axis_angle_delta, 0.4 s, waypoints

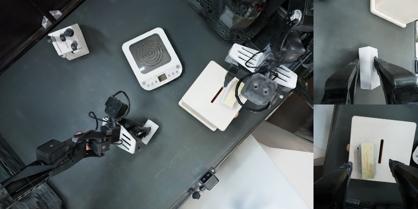R -169 -211 182, -12 40 -91, 96 27 0, 58. L -61 30 39, -31 -69 -66, -81 -17 56, 25. Camera -103 15 717, 10 -9 -99, -70 -71 0

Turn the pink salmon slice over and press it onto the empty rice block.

right position: 3.3 3.4 3.4; rotation: 0.81 0.54 -0.24 18.7; gripper: 5.8
left position: 0.1 -0.3 0.7; rotation: -0.87 0.32 0.37 0.9; gripper: 5.6
